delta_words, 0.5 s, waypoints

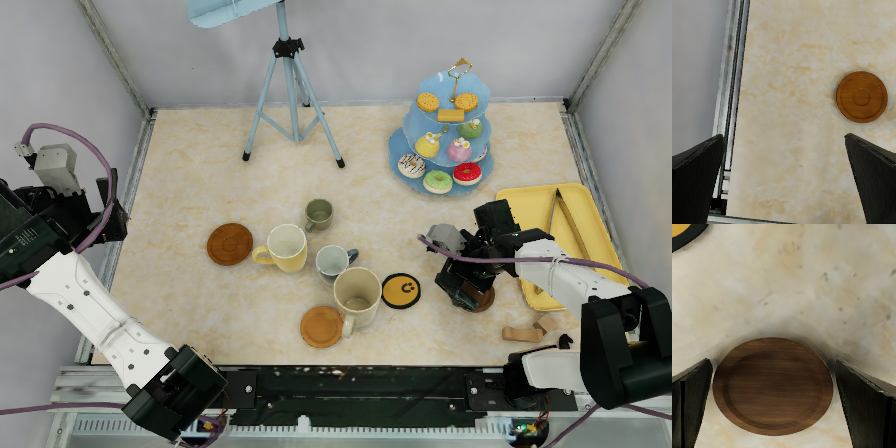R 240 932 374, -37 91 20, 51 2 86, 88. L -430 659 393, -7 59 81, 100 -1 9, 89. Camera 950, -3 87 49, 100 4 0

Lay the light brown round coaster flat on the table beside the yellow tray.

R left 13 up 19 away 11 tipaway 1 open 2 L right 1 tipnear 1 tipright 1 open 1
